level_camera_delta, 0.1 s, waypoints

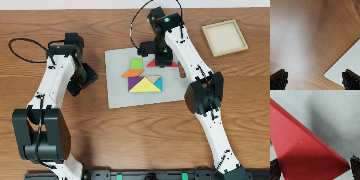R 84 840 445, -1 100 4, 0 -4 100, 67. L -214 789 303, 0 100 0, 76 0 66, 54. Camera 895, -3 94 34, 100 3 0

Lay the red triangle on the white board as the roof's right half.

R499499504504498501489 L500500500499501500501
